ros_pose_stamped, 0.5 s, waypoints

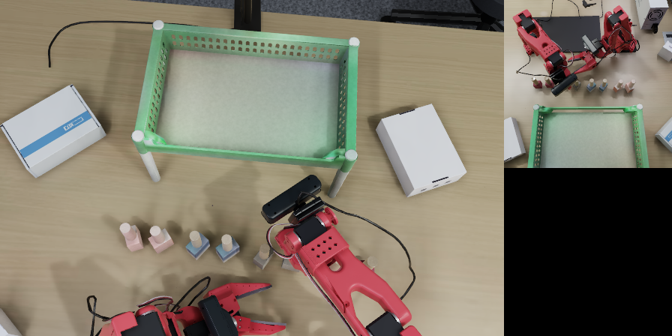R 173 -61 59, -1 -2 -100, -81 -59 1, 41. L 111 -26 34, 46 -82 -33, 88 47 6, 53. Camera 4 7 831, 36 1 -93, 6 -100 2
right_pose: {position: {x: 0.1733, y: -0.0606, z: 0.0587}, orientation: {x: 0.892, y: -0.451, z: 0.001, w: 0.009}}
right_gripper: {position: 0.0406}
left_pose: {position: {x: 0.1110, y: -0.0257, z: 0.0341}, orientation: {x: 0.435, y: 0.691, z: -0.277, w: 0.506}}
left_gripper: {position: 0.0532}

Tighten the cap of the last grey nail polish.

right_pose: {position: {x: 0.1749, y: -0.0594, z: 0.0537}, orientation: {x: 0.892, y: -0.451, z: 0.000, w: 0.011}}
right_gripper: {position: 0.0000}
left_pose: {position: {x: 0.1110, y: -0.0255, z: 0.0338}, orientation: {x: 0.435, y: 0.691, z: -0.277, w: 0.506}}
left_gripper: {position: 0.0535}
